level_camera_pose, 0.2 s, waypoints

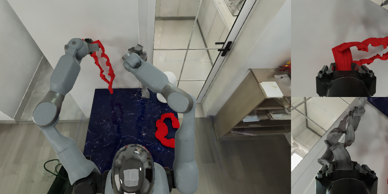R -78 799 882, -4 56 83, -80 48 -36, 42. L -350 722 884, -3 57 82, 7 82 -57, 40. Camera 1344, 0 84 55, 100 0 0
R480700470496556583420548464042 L413680471497557582507582443040

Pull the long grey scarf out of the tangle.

R482706470495558581440563451000 L417688471497557582506582443000
